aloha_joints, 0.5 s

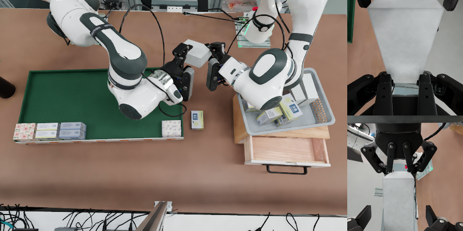R joints 29 61 21 -35 49 77 -22, 409 100 385, -77 55 -34, 40 -1 -92, 88. L joints -9 21 -10 -98 -47 70 53, 363 170 365, -80 -48 -36, -39 -3 92, 34. Camera 880 48 1071, -32 -1 -95, -2 100 0
[-0.164, 0.360, -0.169, -1.718, -0.817, 1.229, 0.923, 0.39, 0.504, 1.066, 0.363, -0.608, 0.858, 1.350, -0.390, 1.00]

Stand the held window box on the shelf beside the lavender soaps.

[-0.164, 0.360, -0.169, -1.717, -0.817, 1.229, 0.923, 0.00, 0.473, 1.072, 0.447, -0.623, 0.789, 1.374, -0.373, 0.95]
